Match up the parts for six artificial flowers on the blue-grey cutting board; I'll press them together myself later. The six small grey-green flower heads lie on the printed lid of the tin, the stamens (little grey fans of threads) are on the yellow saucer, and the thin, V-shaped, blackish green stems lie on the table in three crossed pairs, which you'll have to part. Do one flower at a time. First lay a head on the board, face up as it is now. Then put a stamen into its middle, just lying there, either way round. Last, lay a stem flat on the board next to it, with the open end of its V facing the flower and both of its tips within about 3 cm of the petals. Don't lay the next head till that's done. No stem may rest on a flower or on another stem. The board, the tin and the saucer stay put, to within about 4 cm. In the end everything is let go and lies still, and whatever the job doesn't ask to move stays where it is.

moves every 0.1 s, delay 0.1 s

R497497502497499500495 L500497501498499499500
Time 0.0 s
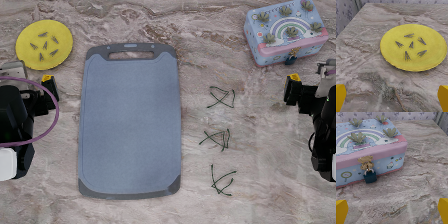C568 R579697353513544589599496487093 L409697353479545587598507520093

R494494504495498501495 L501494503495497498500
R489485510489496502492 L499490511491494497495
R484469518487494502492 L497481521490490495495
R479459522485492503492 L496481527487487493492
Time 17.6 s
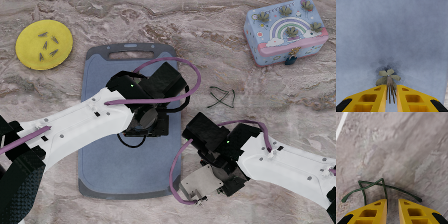C568 R523715302499600503444497583012 L481707328502598517600498497010

R503512495497500498500 L499507500499500501509
R503512495497500498495 L501492500
R504511495497500498495 L502482498
R503511496498500498495 L495469501
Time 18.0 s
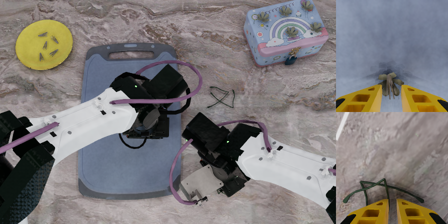C568 R523715301499600502444498583006 L481709328501599516600500497019

R502510498 L489456506
R501510499 L487453507
R501510499 L476457514
R501510499 L468466518
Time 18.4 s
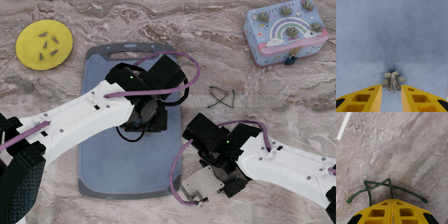C568 R524715301500600501444499583000 L479703330501599516600499498019

R501510499 L462473521499500500500
R501510499 L473477513
R501510499 L477478514499503499500
R501510499 L476481516500504498500
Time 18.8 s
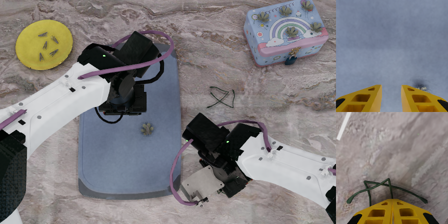C568 R524715301500600501444499583000 L468700338499599516600501501019

R501510499 L471482522500503498500
R501510499 L475484518
R501505499 L476486519
R502499499 L476490519499504499500
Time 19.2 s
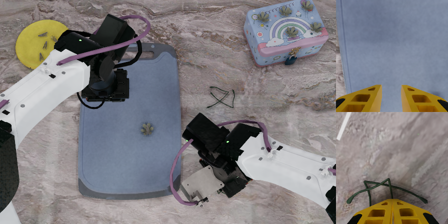C568 R524715301500600501444499583000 L459697345500599517600500501019

R502494499499501499500 L471492522498504499500
R501493499 L476495517497503500500
R500489500500506499500 L475497516496503500500
R501484499500510499500 L476496516496503500500
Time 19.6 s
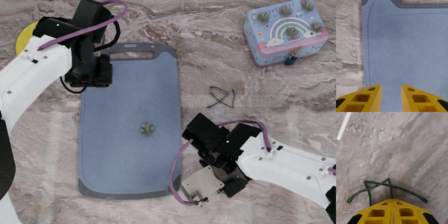C568 R524715301500600501445499583000 L450696353500598518600500501019

R501479500500514499500 L472496521497503499500
R500479500500511500500 L476496515497502499500
R499475502501513500500 L475496515497502499500
R499473502501515500500 L476496517497503499500
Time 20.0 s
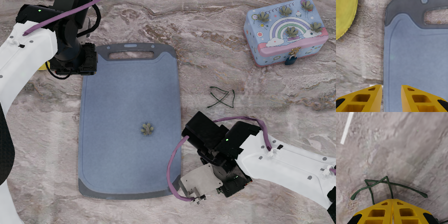C568 R524714301501600500453501588000 L442696360499599517600500501019

R499470503501518501500 L472496522497503499500
R500473502501514501500 L476496515497502499500
R500473502501515500500 L475497514496502499500
R500473503500516500500 L476497514496503499500
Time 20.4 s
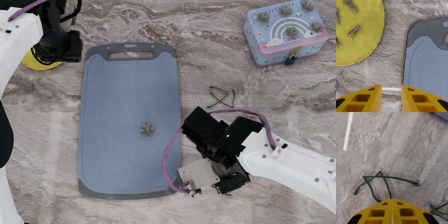C568 R523709301501600500465500594000 L433697368499599517600501501019

R498471504500518500500 L472497521496503498500
R499475503501515500500 L477498513496502498500
R498476504500515500500 L476499512496502498500
R498477505500516500500 L476500512495503498500
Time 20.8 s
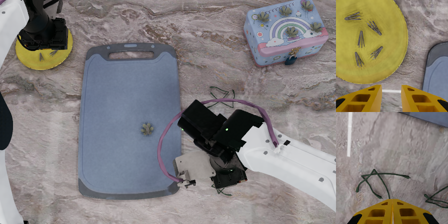C568 R522705303501600500478500598000 L424697376499599517600501500019

R495475508500518500500 L473499520496503498500
R497480506500515500500 L478500512496502498500
R495484507499518499500 L479510507495502498500
R493486509498522498500 L482517506495502498500
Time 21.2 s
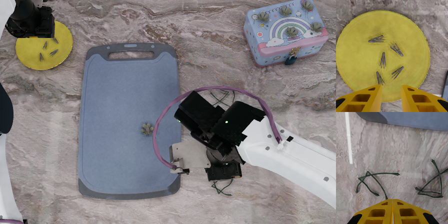C568 R520700305499600502492498600000 L415697384499598517600501500019

R493488508498518498500 L488515507496502498500
R491489511498521498500 L493518502496501498500
R491491512498523498500 L499518497496501498500
R487493516498527498500 L502510497497501497500
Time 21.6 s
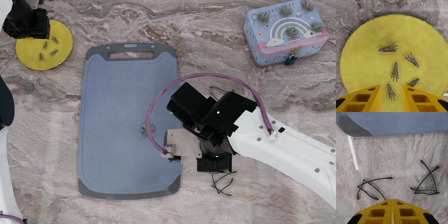C568 R516698308499600501510499600000 L411703387499599515600501499019

R485494518498529499500 L502508496498501497500
R485494518498529499500 L503508496497501497500
R486494518498530499500 L502507496497501498500
R486494517498530499500 L502505498
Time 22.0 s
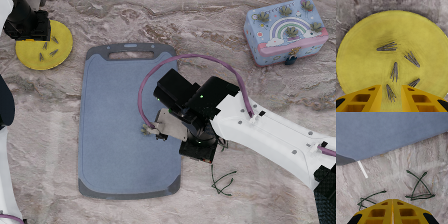C568 R511698315499600501535499594000 L411705386499599513600501498019

R486495517498530498500 L502504498
R485495517498530498500 L502502498
R485496517498530498500
R487496516498531498500 L500497500
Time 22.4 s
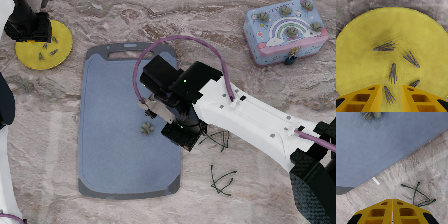C568 R504698321499600501559500581000 L412707386500599512600500498019

R487496516498531498500 L500497500
R487497516498531498500 L499497500
R487498517498530498500 L499498500
R488500516497530498500
